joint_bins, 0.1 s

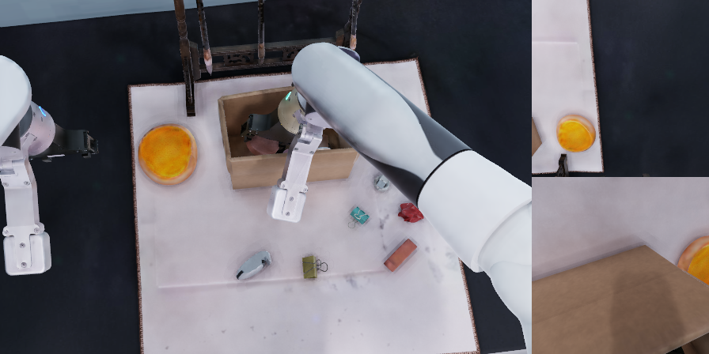R joints 84 -1 -116 -32 -9 -41 37, 578 31 68, 16 31 -94, 12 94 33, 45. L joints -107 50 113 -82 24 -50 -56, 513 297 198, 22 0 -97, -5 100 -1, 44. Camera 170 48 999, 35 -1 -94, -4 -100 0

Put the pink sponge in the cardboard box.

127 127 128 129 127 128 127 0 128 128 128 128 128 128 128 160
